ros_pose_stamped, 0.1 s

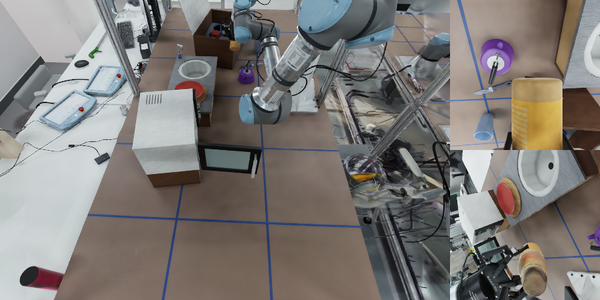R 360 -259 400, 4 83 -55, -44 -48 -76, 69. L 367 -143 321, 7 -56 -82, 100 1 8, 55. Camera 380 1125 1014, 2 -57 -82, -100 -4 0
right_pose: {position: {x: 0.3602, y: -0.2588, z: 0.3997}, orientation: {x: -0.857, y: 0.208, z: 0.087, w: 0.464}}
right_gripper: {position: 0.0686}
left_pose: {position: {x: 0.3674, y: -0.1426, z: 0.3205}, orientation: {x: 0.682, y: 0.668, z: -0.181, w: 0.237}}
left_gripper: {position: 0.0546}

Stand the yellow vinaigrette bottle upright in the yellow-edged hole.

right_pose: {position: {x: 0.3616, y: -0.2283, z: 0.3764}, orientation: {x: -0.855, y: 0.208, z: 0.084, w: 0.468}}
left_pose: {position: {x: 0.3674, y: -0.1427, z: 0.3207}, orientation: {x: 0.683, y: 0.667, z: -0.181, w: 0.236}}
left_gripper: {position: 0.0148}
